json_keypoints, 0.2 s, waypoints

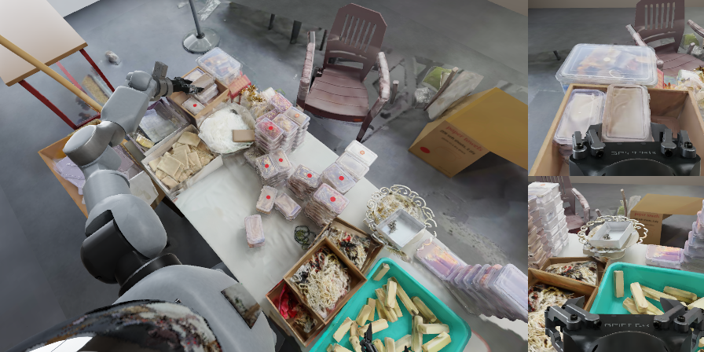R 302 -340 249, 79 22 -58, 25 -97 -2, 102. L 503 820 210, 78 12 -62, 16 -99 0, 66. Camera 131 -9 1067, 29 30 -91, 72 -69 0
{"right": {"points": [207.8, -366.0, 319.1, 286.9, -281.1, 251.0, 317.2, -399.0, 248.0]}, "left": {"points": [409.9, 805.2, 284.0, 509.8, 777.9, 209.9, 496.5, 862.4, 210.1]}}

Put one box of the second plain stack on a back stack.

{"left": {"points": [409.6, 804.3, 277.4, 508.4, 783.4, 203.3, 497.2, 854.7, 203.3]}}
